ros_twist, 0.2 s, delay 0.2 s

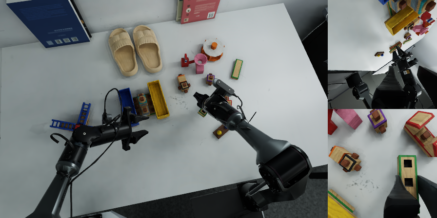R 357 -220 64, 26 -15 -95, -75 -65 -10, 31. L 300 42 180, 18 -78 -60, 80 -24 55, 47. Camera 118 13 930, 29 -6 -96, -19 -98 0

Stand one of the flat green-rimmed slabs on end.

right_twist: {linear: {x: 0.031, y: -0.002, z: -0.042}, angular: {x: -0.23, y: -0.07, z: 0.21}}
right_gripper: {position: 0.017}
left_twist: {linear: {x: 0.000, y: 0.000, z: 0.000}, angular: {x: 0.00, y: 0.00, z: 0.00}}
left_gripper: {position: 0.047}
